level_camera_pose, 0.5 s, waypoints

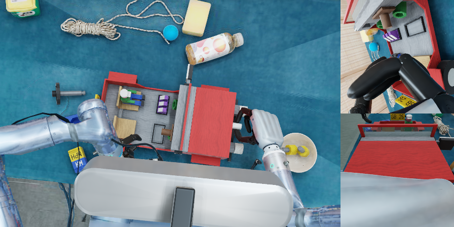R 186 991 133, -86 50 12, 14 0 99, 16, tips -28 100 106, -50 113 131, -53 87 95, -55 85 65, -70 83 53. L -92 968 85, 34 62 71, -36 78 -52, 34, tips 22 98 118, 45 122 139, 38 76 82, 48 74 63, 62 70 51. Camera 1112, 0 99 17, 100 0 0
R546748283414550512514500599016t500500500i500500500m500500500r500500500l500500500 L477742271534562571464578448034t500500500i500500500m500500500r500500500l500500500

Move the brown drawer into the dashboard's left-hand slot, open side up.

R546748283414550512514501599000i500499500 L488743275543551574485585450032
